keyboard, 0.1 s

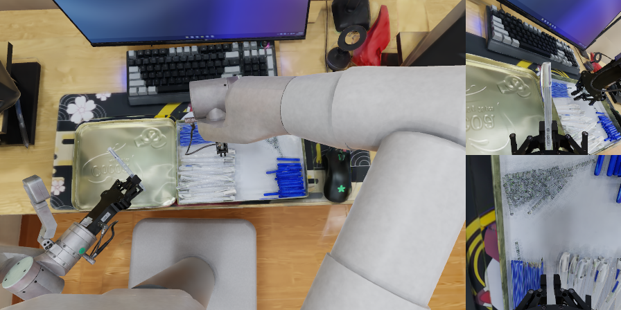R -33 733 210, 0 100 -1, 12 -1 -99, 10. L -226 691 108, 53 33 78, 73 -65 -22, 8. Camera 768, -1 97 23, 100 1 0

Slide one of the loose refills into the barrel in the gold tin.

R> d1 f1 x1 L> x8
